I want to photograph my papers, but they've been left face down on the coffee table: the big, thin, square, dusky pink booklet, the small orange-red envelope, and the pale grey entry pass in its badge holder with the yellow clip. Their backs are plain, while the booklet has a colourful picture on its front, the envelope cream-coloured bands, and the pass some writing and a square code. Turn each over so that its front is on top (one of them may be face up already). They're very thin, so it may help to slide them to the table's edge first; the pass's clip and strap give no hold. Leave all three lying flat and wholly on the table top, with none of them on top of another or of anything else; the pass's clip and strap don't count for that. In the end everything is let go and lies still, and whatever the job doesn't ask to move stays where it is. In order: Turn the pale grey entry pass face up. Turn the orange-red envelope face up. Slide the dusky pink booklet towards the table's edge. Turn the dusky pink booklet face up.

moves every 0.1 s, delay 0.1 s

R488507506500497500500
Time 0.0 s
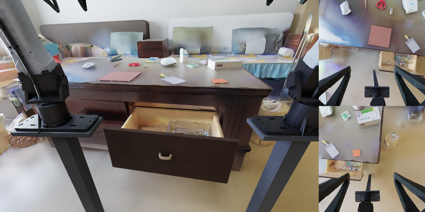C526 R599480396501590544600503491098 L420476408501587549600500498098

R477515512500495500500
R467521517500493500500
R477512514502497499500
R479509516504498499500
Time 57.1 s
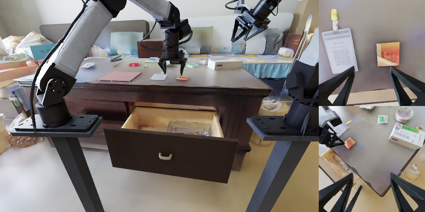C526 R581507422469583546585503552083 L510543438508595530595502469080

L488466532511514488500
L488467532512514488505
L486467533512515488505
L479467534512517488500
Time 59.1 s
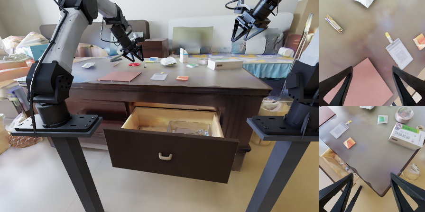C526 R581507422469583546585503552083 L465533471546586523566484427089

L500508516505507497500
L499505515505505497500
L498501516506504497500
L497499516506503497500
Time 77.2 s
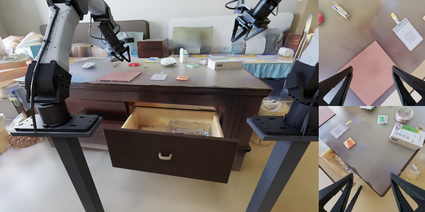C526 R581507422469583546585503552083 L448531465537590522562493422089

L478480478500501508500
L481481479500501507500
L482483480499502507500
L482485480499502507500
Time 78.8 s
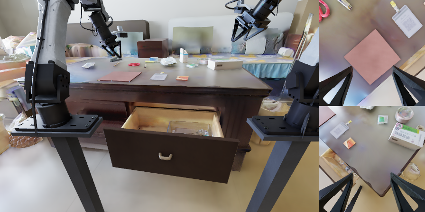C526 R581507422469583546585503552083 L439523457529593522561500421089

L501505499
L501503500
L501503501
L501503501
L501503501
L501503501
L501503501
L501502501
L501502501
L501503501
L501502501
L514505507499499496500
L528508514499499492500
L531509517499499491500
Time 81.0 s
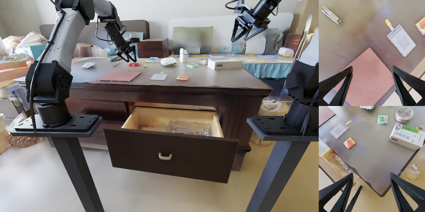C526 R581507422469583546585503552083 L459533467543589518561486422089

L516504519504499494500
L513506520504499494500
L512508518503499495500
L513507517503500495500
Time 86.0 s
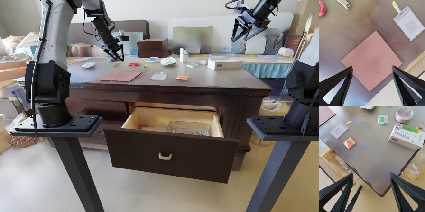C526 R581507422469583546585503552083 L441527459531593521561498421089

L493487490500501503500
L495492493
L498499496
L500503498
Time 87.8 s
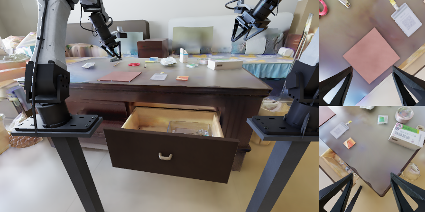C526 R581507422469583546585503552083 L440525457529593521561498421089

L541523530500499489500
L545519532501499488500
L543513532503499487500
L533506528504498489500
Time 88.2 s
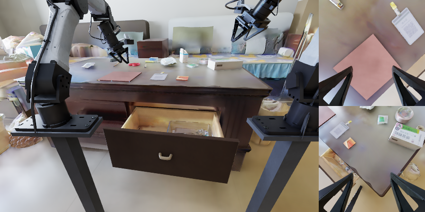C526 R581507422469583546585503552083 L450534464536592518561491421089

L529505524503498490500
L526505522503498491500
L526505522503499491500
L525507518502500492500
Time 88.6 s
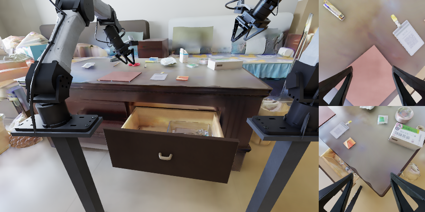C526 R581507422469583546585503552083 L455536469540590519562489422089

L523505517502500492500
L521503515502500493500
L519502513502500493500
L518503512502500494500
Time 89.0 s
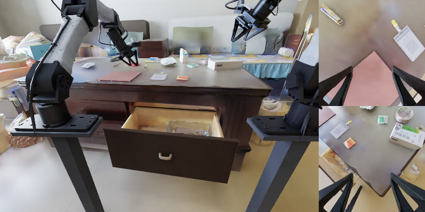C526 R581507422469583546585503552083 L459538471543588519562487422089

L519504512502500494500
L519504513502500494500
L517502512502500494500
L514501510502500495500
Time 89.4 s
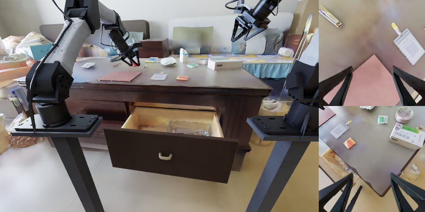C526 R581507422469583546585503552083 L461539473545587519562486423089

L512500508502500495500
L511499507502500496500
L511500507502500496500
L511500507502501496500
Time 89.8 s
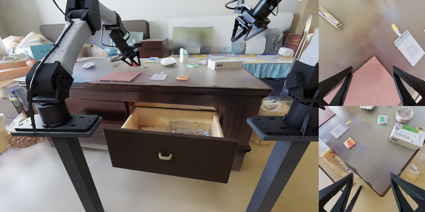C526 R581507422469583546585503552083 L461539473545587519562485423089

L510500507502501496500
L507500505502501497500
L503500502
hold
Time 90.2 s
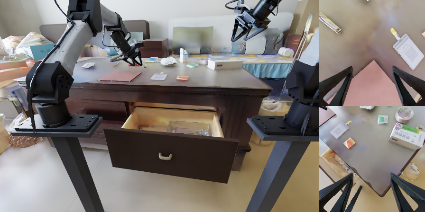C526 R581507422469583546585503552083 L464539475549585521561485422089

hold
L499501498
L499501498
L499501497
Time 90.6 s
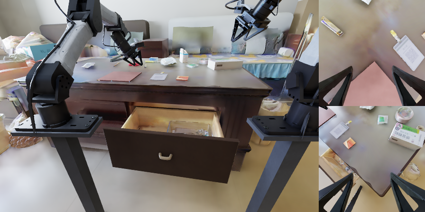C526 R581507422469583546585503552083 L464539475549585521561485422089

L499501497
L499501498
L499498499
L499497500
L499497500
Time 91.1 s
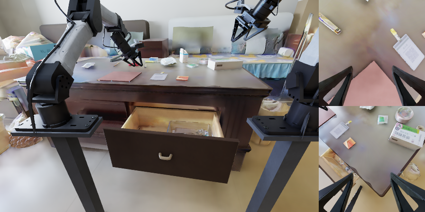C526 R581507422469583546585503552083 L464540475549585520561484422089

L499496501
L499496501
L499505501500500502500
L499514502499500503500
L499521502499500504500
L499528501498500504500
L499534500497500505500
L498538498496500505500
L497539498496500506500
L497539497496500506500
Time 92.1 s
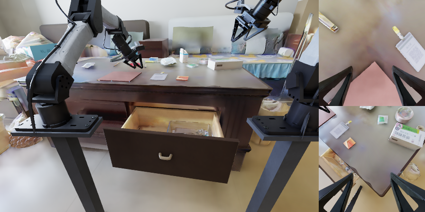C526 R581507422469583546585503552083 L464545474547586519561484422089

L496532497497500505500
L496526495498501504500
L495521495498500504500
L494519492498500504500
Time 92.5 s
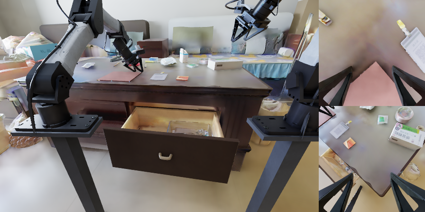C526 R581507422469583546585503552083 L464548474547586519561485422089

L491518486496502506500
L488518481494504508500
L484518477492505510500
L481518472490506512500
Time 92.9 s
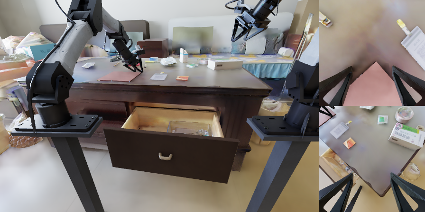C526 R581507422469583546585503552083 L464549474546586521559487420089

L478518467488505513500
L476517462486505514500
L474517458485505514500
L473517457485505514500
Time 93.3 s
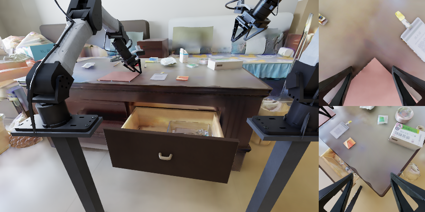C526 R581507422469583546585503552083 L462549470542589517554491416089

L473516456484505514500
L473516456484505514500
L471515454483504514500
L470515451483504515500
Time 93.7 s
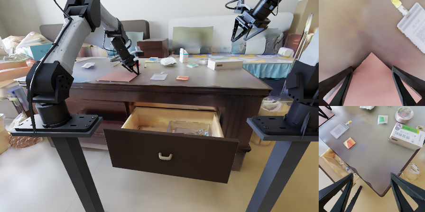C526 R581507422469583546585503552083 L459549466537592514550493414089

L469514451482504515500
L468513451482504515500
L468511453483504514500
L468510451482504514500
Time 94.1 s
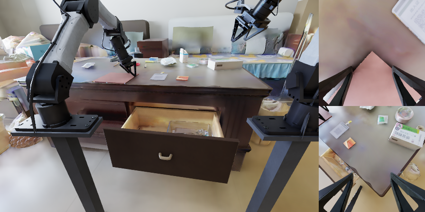C526 R581507422469583546585503552083 L456550460531595509547493412089

L473496459485503509500
L479482468488501504500
L483468475492500499500
L486455482496499495500
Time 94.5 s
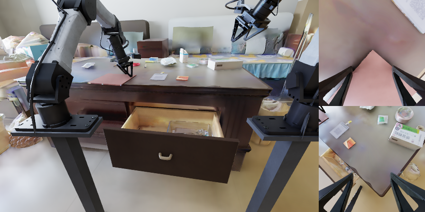C526 R581507422469583546585503552083 L452549455528596502546489412089

L479452481501500495500
L472454478506500496500
L468461473508501498500
L475475479506502499500
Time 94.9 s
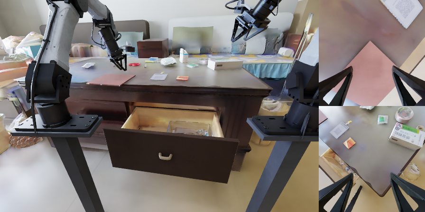C526 R581507422469583546585503552083 L443536447531595505549489413089

L480482488507503499500
L483489491507503499500
L483490488506503499500
L483486491507502499500
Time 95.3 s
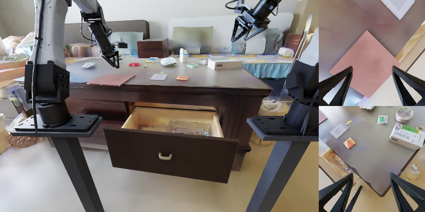C526 R581507422469583546585503552083 L438535443532594509548492413089

L486484495508502500500
L489486496506503500500
L491488496505503500500
L490489495504502500500
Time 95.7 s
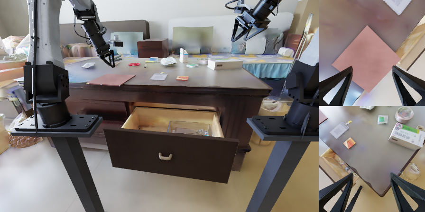C526 R581507422469583546585503552083 L435532442532594512548495412089

L490490494504502500500
L490488493504502500500
L493489496504502499500
L495490497503502499500
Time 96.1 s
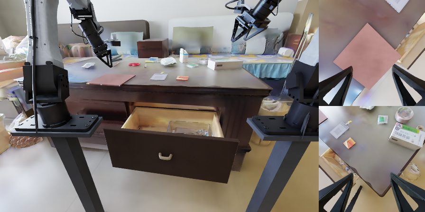C526 R581507422469583546585503552083 L433531441532594514548497412089

L497492498503502499500
L498493498
L498493498
L497492498
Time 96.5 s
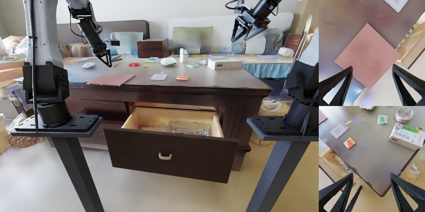C526 R581507422469583546585503552083 L433531441533593514547497412089

L497493498
L498495498
L500499498
L501502498
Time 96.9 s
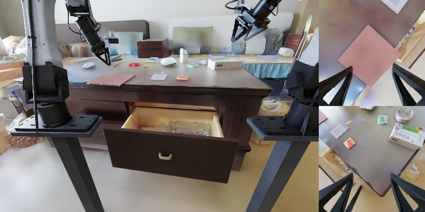C526 R581507422469583546585503552083 L432529441533593517546500411089

L501502498
hold
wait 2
L499501495498493496500
L498502491496486492500
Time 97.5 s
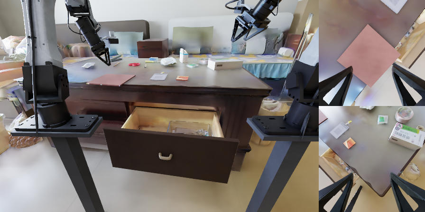C526 R581507422469583546585503552083 L433530440534593516546499411089

L496502490496480488495
L495498494497476487495
L496496496498475486494
L497496498499475485500
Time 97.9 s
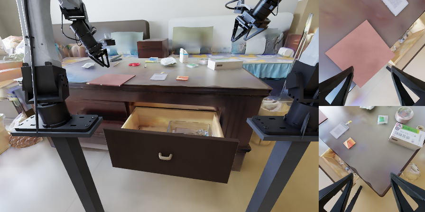C526 R581507422469583546585503552083 L431531433541589518563486424083

L497496498499474485494
L497497499498474485495
L497496500498474485494
L497496500499474484500
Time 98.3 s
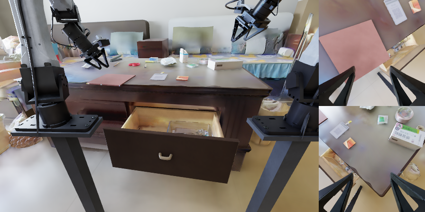C526 R581507422469583546585503552083 L430532429548585523576474440077

L496496499499474484495
L496495500499474484500
L496495501499475485494
L495495502499475485500
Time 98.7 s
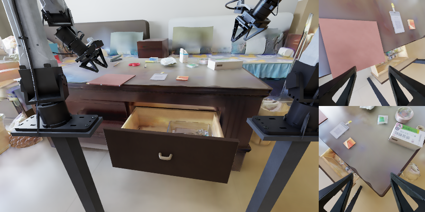C526 R581507422469583546585503552083 L428533425552579532583461461071

L495495501499475485495
L494495501499475485500
L494495501499475484495
L493495502499475484500
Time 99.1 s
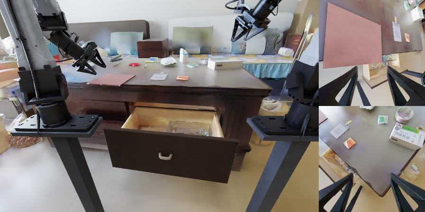C526 R581507422469583546585503552083 L427534421554573541584448484065

L492495502499474485494
L492494502499475485500
L492494502499475485494
L491494503500475485500
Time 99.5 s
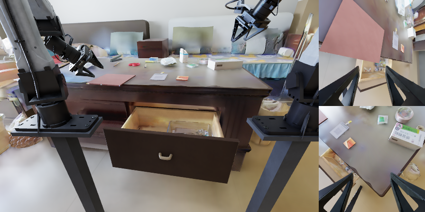C526 R581507422469583546585503552083 L426534417552568551577436506058

L491495502499475485495
L490495502500475485500
L490499504500476483495
L490504504501477482500
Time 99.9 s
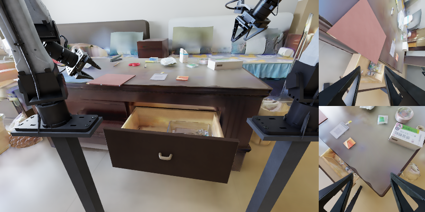C526 R581507422469583546585503552083 L425536413549563560563427526052

L491513507502480480500
L491519509504482478500
L491523513506485477495
L492525514507486477495
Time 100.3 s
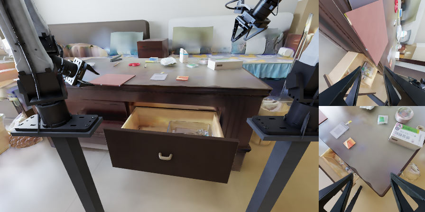C526 R581507422469583546585503552083 L424546410549555567538417541048

L497514523511490482495
L501503532515493487500
L499490532517495494500
L502486532517497497500
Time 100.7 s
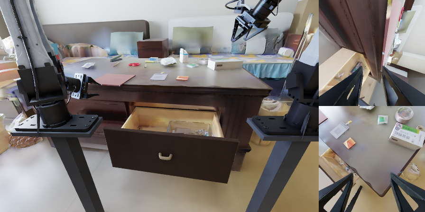C526 R581507422469583546585503552083 L426555413552545573517411542044

L503484529515498498500
L506489527512499498500
L503491521509499499500
L500491521509498500500
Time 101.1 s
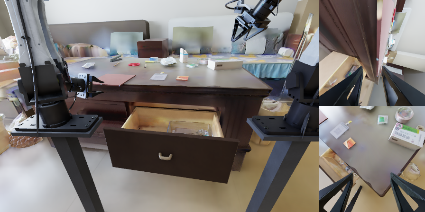C526 R581507422469583546585503552083 L428553418553537576514407535044

L498493521509497501500
L500495521508498501500
L500496521507497501500
L498495521508497501500
